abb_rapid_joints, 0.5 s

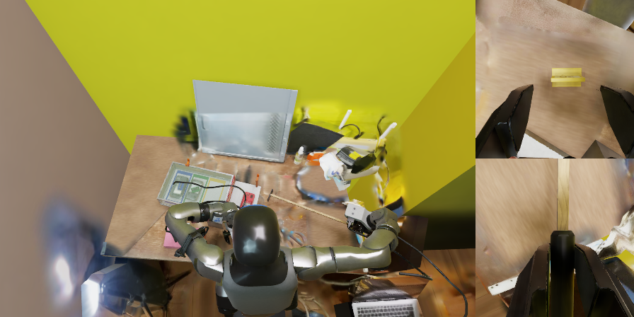R joints 3 -101 32 27 47 -22 60, 158 -379 97, 13 26 -96, 88 -47 -1, 18. L joints -82 56 -97 -24 -3 -2 -63, 136 60 47, -36 -11 -93, -28 96 0, 60. Camera -143 41 1156, 50 1 -87, -3 -100 -2
T_ROB_R: MoveAbsJ [3.0,-100.7,31.8,26.6,47.5,-22.1,60.4], vmax, fine, tool0;
T_ROB_R: g_MoveTo 18.1;
T_ROB_L: MoveAbsJ [-82.4,55.9,-96.8,-24.1,-3.3,-2.2,-62.5], vmax, fine, tool0;
T_ROB_L: g_MoveTo 59.8;

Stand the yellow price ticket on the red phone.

T_ROB_R: g_MoveTo 0.0;
T_ROB_L: MoveAbsJ [-80.4,55.0,-98.2,-24.9,-0.8,0.3,-60.5], vmax, fine, tool0;
T_ROB_L: g_MoveTo 60.2;
